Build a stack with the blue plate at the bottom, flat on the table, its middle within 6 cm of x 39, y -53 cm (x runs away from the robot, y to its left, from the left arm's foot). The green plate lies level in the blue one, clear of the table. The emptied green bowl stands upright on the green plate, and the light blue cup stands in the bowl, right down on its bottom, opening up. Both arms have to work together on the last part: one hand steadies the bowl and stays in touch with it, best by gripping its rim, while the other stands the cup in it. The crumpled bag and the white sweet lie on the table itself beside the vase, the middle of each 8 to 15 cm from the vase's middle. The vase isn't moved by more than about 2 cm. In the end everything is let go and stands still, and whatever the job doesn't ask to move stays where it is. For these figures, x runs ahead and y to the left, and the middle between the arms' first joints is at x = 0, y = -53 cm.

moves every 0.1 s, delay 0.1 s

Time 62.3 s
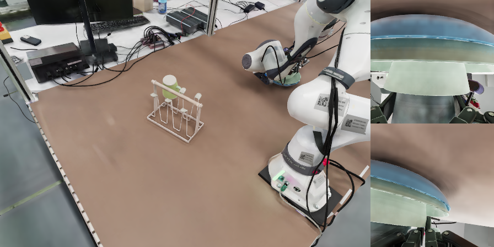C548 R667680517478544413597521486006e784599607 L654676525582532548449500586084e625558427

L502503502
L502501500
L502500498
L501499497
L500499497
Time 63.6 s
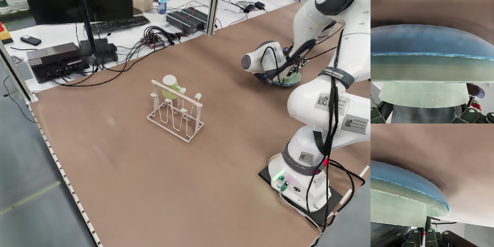C548 R667680517478544413597521486006e785599607 L655678526582532547450500587088e626560428

L500497498
L500497499
L501497499
L501498500
hold
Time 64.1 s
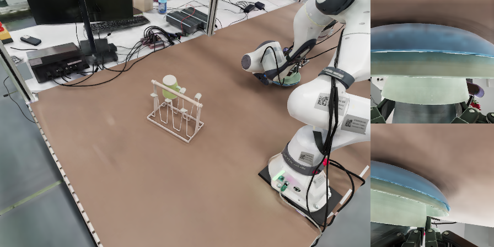C548 R667680517478544413597521486006e785599607 L655677525582532547450500587088e626559428

hold
hold
hold
hold
hold
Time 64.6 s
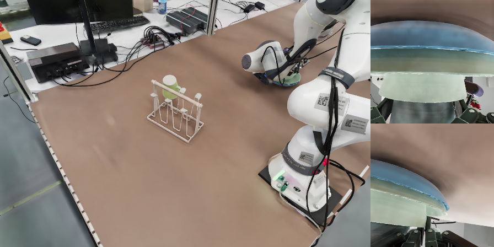C548 R667680517478544413597521486006e785599607 L655677525582532547450500586088e626558428

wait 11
L494498497
L487496493
L479492488
L472489483
L463481476
L457475469
L455470466501503498500
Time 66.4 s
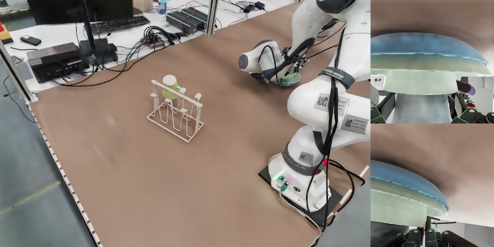C548 R667680517478544413597521486006e785599607 L646675523580534549448500585088e624556426

L456467464501503498500
R500500499500499499514 L466471468501503498500
R500500499500499499508 L475476472502503498500
R500500499500499499508e500504500 L488483478502503498500
Re500504500 L496489483502504499500e487490492
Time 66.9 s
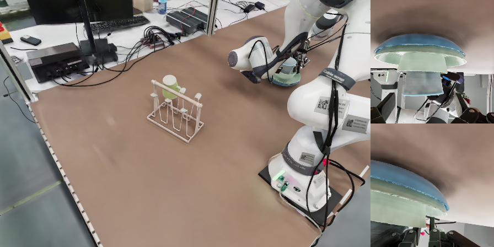C548 R667680517478544413597521487013e785599607 L632668516580533551446501584088e618550422

R500495503 L500493486502505499500
R501490507 L501494488502505499500
R504482515 L500494489502504500500
R508476523 L500494490502504500500
R512470536 L499493491502503500500
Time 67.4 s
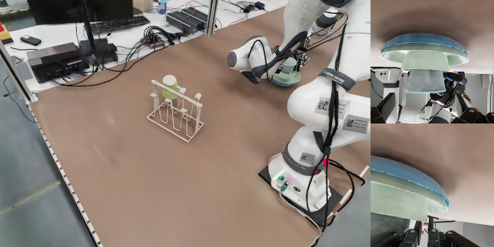C548 R667676520479544413597521488013e788598608 L632667514581533549448501585088e617549421

R515466544 L499494494502502499500
R517466546 L500496496
R516467544 L501499498
R513473534 L502501499
R509479523 L502502500
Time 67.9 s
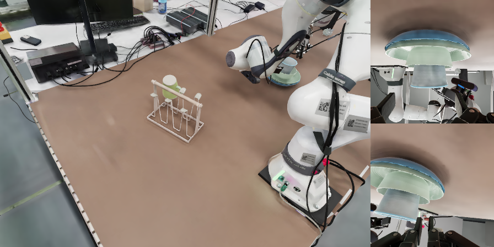C548 R672664537479545413597522488013e797593610 L632665512582531548449500586088e615548420

R504486510 L501502501
R500492501 L500502501
R499495497497501499500 L499502501
R498495496497501499500 L499502501
R498495496497501499500 L499502501
R498495496497501499500 L499502501
R498496496497501500500 L499502501
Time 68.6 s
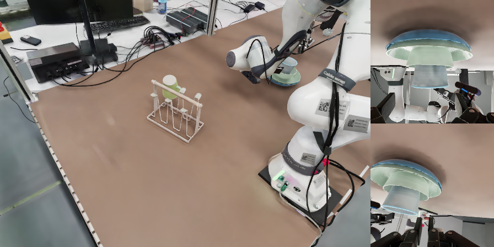C548 R674662541479546414597521488013e801590610 L632665512582531548449500586088e615548420

R499497497 L499502501
R499498498 L499502501
R499499498 L499502501
L499502501
L500502501
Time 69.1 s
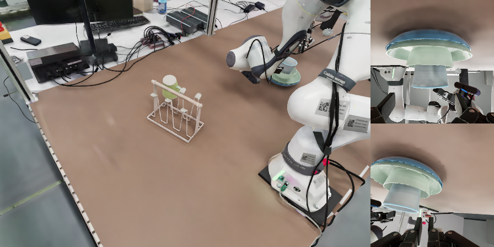C548 R673661540479544413597520487013e801590610 L632665512582531548449500586088e615548420

L500502501
L500502501
L501502501
L501502501
L501502501
L501502501
L500502501
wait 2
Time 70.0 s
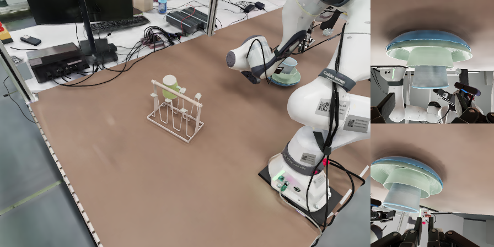C548 R673661540479544413597521487013e801590610 L632666512582531548449500586088e615548420

hold
L500500502
L500499502
L500499502
L500499502
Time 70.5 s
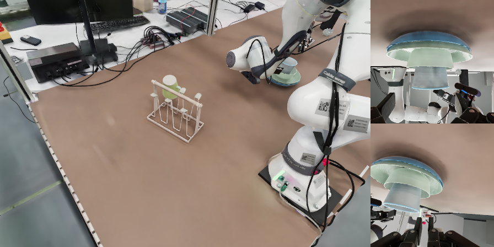C548 R673661540478544413597521487013e801590610 L632666512582532548449500586088e615548420

L500499502
L500499502
hold
hold
hold
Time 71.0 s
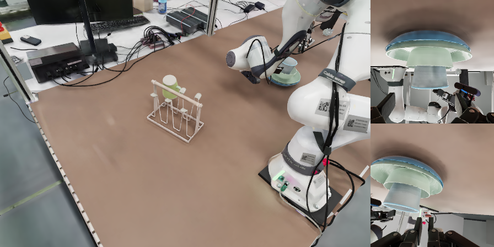C548 R673661540478544413597521487013e801590610 L632666512582531548450500586088e615548420

hold
hold
hold
hold
hold
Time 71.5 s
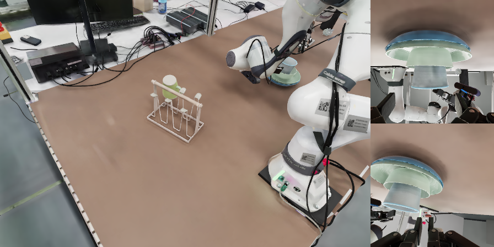C548 R673661540478544413597521487013e801590610 L632666512582531548450500586088e615548420

done
